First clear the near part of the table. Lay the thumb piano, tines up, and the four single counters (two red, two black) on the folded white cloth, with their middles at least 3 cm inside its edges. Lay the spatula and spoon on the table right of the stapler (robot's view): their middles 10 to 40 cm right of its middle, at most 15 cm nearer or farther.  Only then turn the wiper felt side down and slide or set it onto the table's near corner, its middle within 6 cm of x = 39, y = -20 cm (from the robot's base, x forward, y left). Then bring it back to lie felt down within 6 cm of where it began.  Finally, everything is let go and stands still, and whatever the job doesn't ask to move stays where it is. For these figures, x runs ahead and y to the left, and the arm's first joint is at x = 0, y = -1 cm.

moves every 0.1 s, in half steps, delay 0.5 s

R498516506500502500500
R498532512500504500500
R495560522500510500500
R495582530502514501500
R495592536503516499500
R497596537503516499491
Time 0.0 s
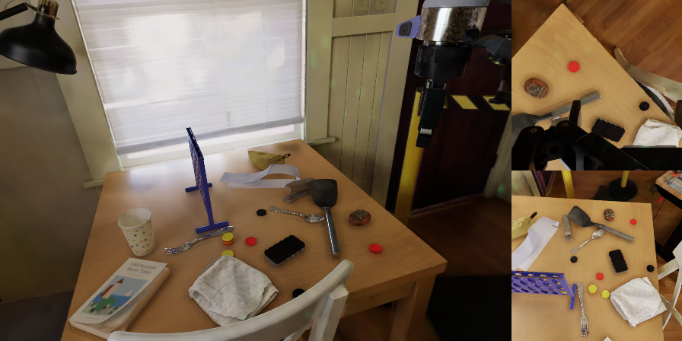C527 R575561386496600498455496411088e671475314

R496594539503516499491
R496590539503516499492
R496592541503518499493
R494592540503518499493
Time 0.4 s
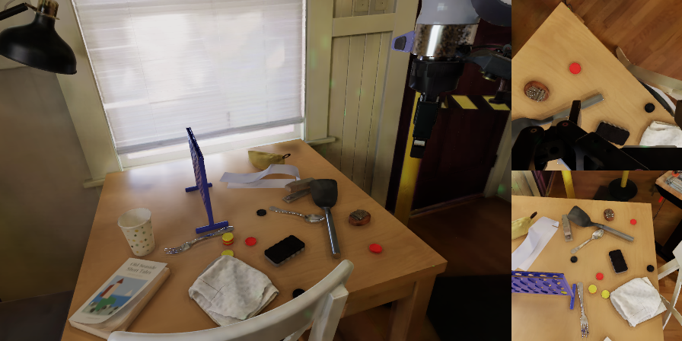C527 R574570388496600498452496412088e667475316

R494590540503518499493
R494592540503518499494
R494592540502518501494
R494592538502516501495
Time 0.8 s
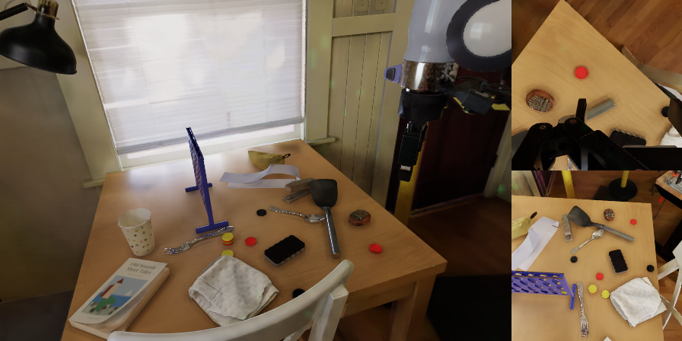C527 R573586393497600498445497416075e658474322

R492592537500518500494
R491594535500518500494
R490590537500518500495
R488592538500518500493
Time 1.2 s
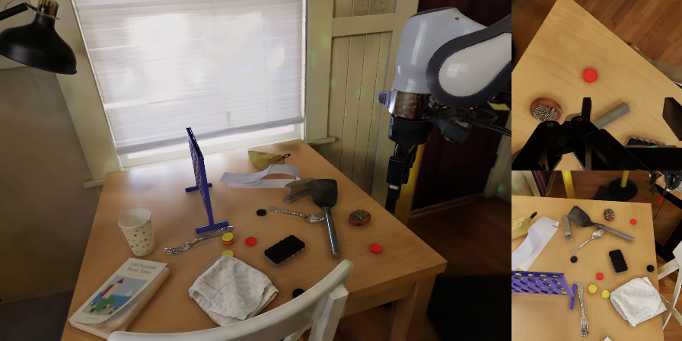C527 R573597398499600499440499420065e650474328

R487592540500518500493
R485588539502518501495
R487564534501514503500
R487556527501512503500
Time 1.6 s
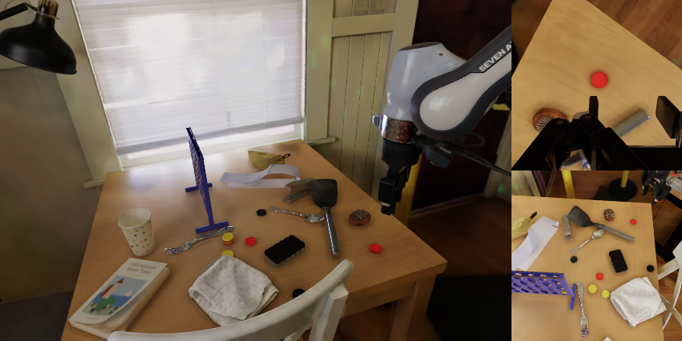C527 R573611402500600500435500424059e640476335

R488546524501512503500
R489542522501510503500
R490538518501508503500
R491534516501508503500
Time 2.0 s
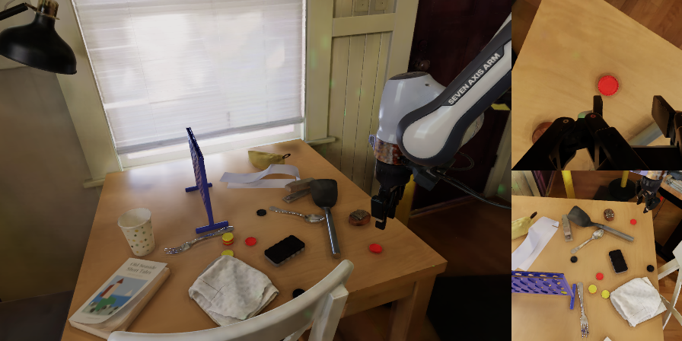C527 R572624405501600500430500428052e630480342

R489528513499506502500
R490522512499506502500
R488520511501504504500
R489520509501504504500
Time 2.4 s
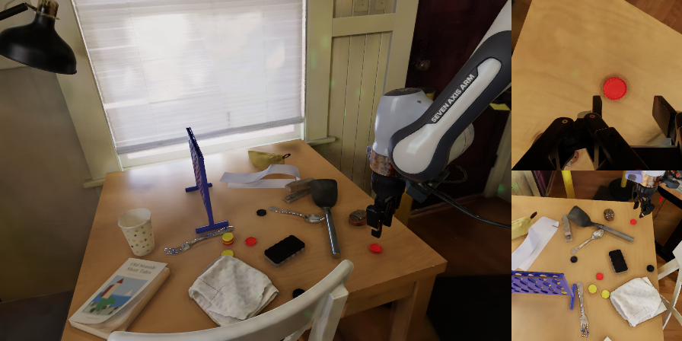C527 R572632407501600500428501431053e624483346

R489520507
R489516507
R489510507
R489504507
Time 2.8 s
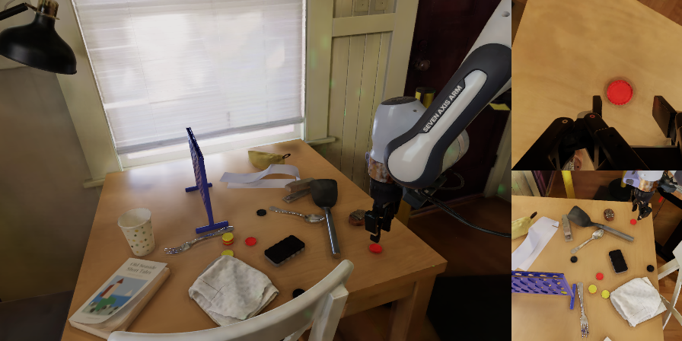C527 R572635408501600500427501432053e621485348

R491502508
R491500508
R494500506
R497500503
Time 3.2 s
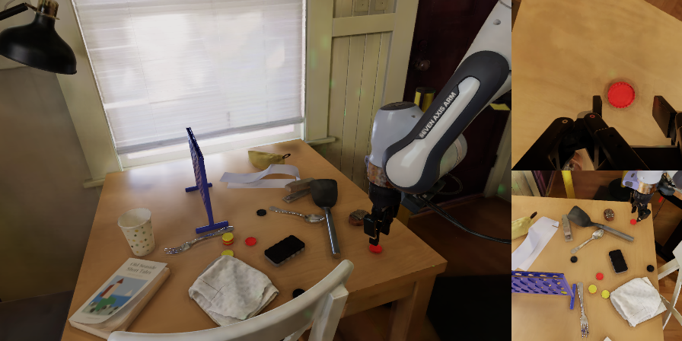C527 R572638408502600500427501432053e620486349

hold
hold
hold
hold
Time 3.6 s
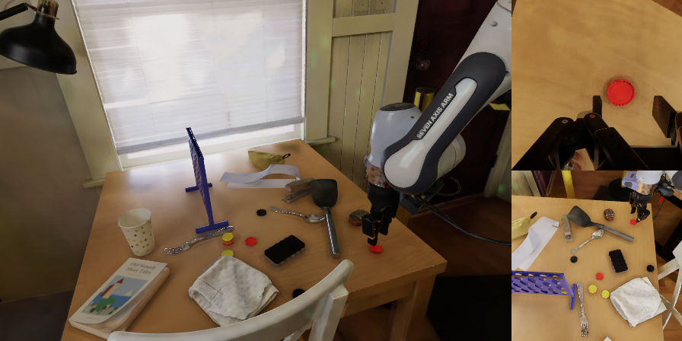C527 R571638409500600500426500433053e620487350

R499506502
R501510504
R500514506
R500518506
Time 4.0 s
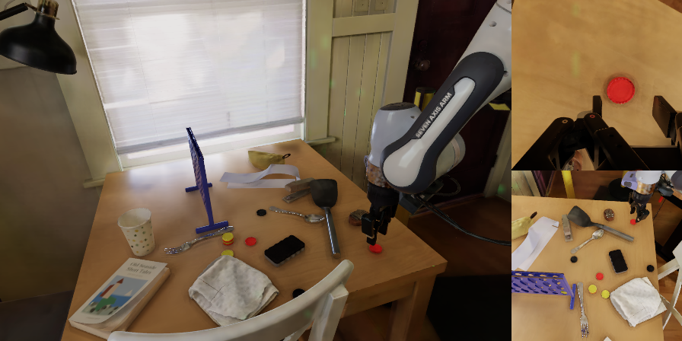C527 R571638409500600500426500433053e620487350

R501520504
R499516504
R499516502
R497516501
R499514502
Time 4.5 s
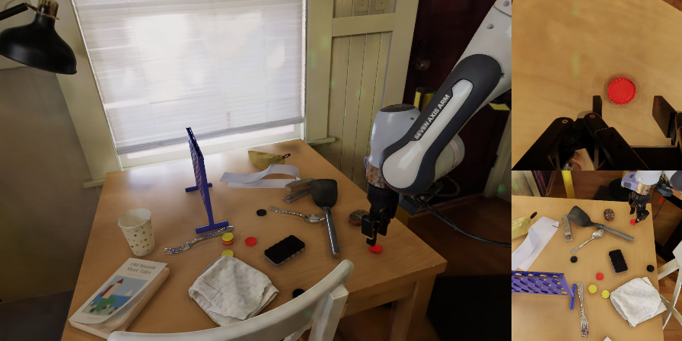C527 R571640409500600500426500433053e619488351

R499516502
R499516502
R499518502
R499516502
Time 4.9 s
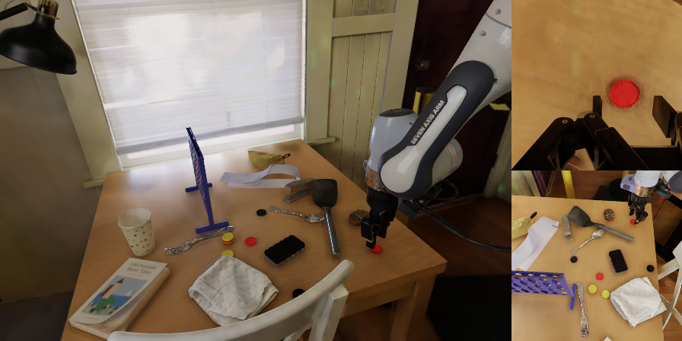C527 R571642410500600500426500433053e617489352

R499514502
R499510502
R497508501
R497508501
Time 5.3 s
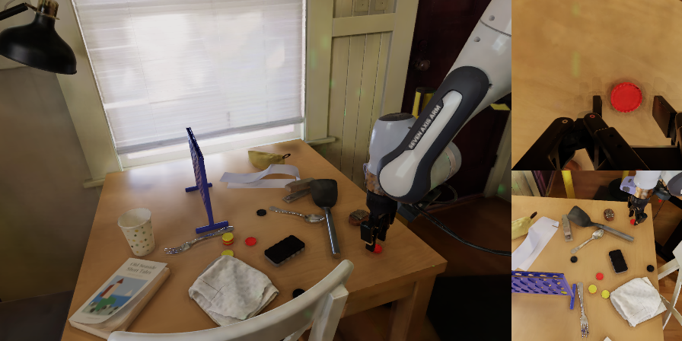C527 R571645410500600500426500433053e616490353

R497508501
R499508502
R499508502
R500508500
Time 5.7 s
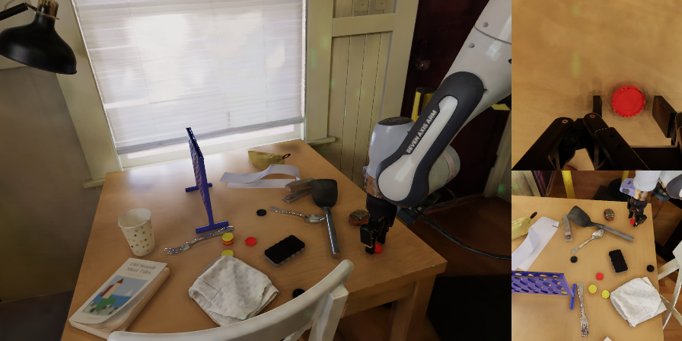C527 R571646410500600500426500433053e615491354

R500510500
R500512500
R500516500
R500500500
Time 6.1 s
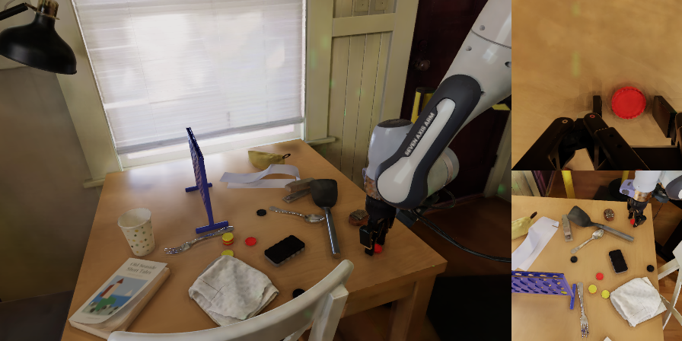C527 R571647410500600500426500433053e614492355

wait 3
R501496496
R504492493
R504492493
R504492493
R504492493
R504492493
R504492493
R504492493
R504492493501500498460
R506492495501502498460
R505494497501502498460
R507498498501502498460
R504500499500502500468
R504500501500500500471
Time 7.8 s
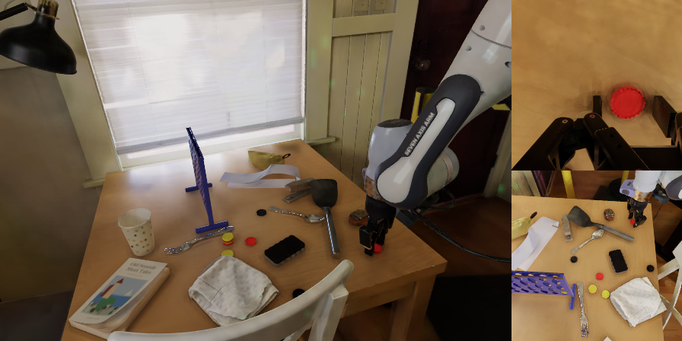C527 R570647409499600500426499432046e615492355

R501500503500500500471
R501500504500500500471
hold
hold
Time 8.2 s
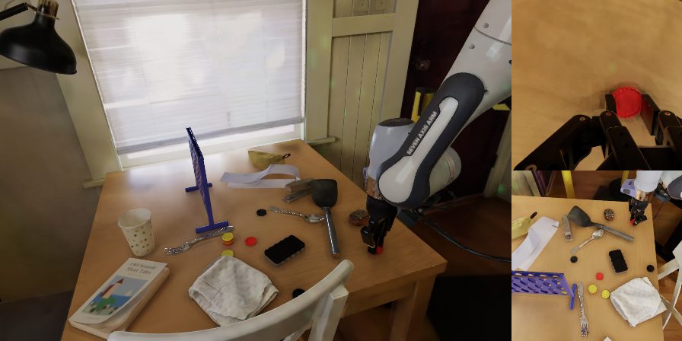C527 R571646409500600500426500433030e615491354

hold
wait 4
R496500499
R496500499
R496500499
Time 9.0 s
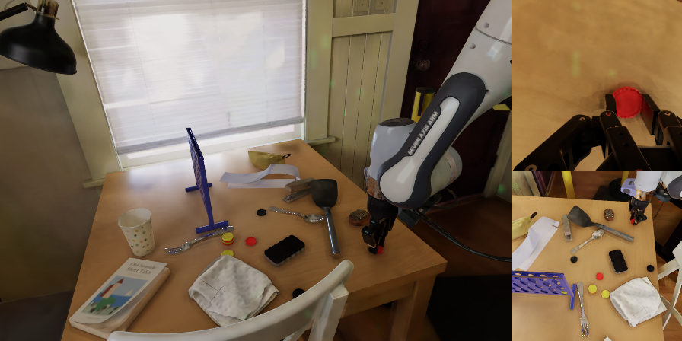C527 R572646409500600500426500433030e615491354

R496500499
R496500499
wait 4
R500484500
R500466500
R475436492
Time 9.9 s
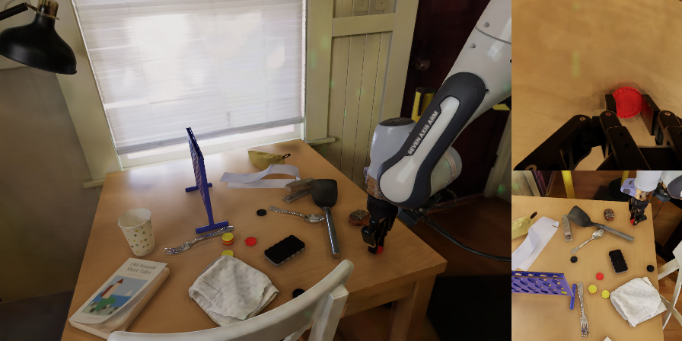C527 R571646409499600500426500433030e616490353

R454410486
R431418478
R416438473
R417464472
R416488473
R415502477
R412510481
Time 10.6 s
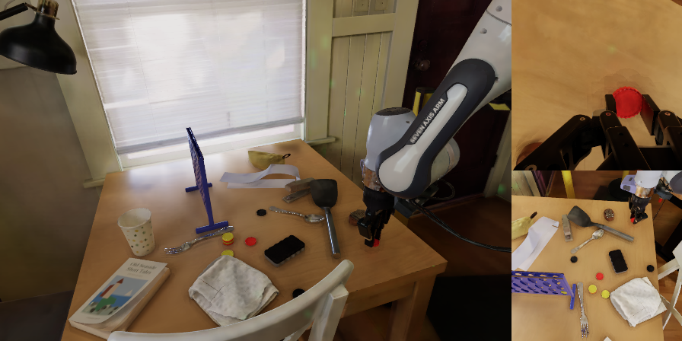C527 R565636408499600500426499433030e618488350

R407516481
R403520482
R403522482
R401524481
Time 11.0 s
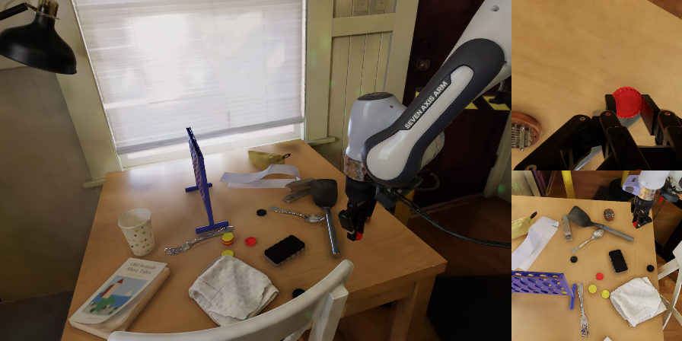C527 R551629403498600500426498433030e617487346

R399524481
R401524481
R399522481
R397522480
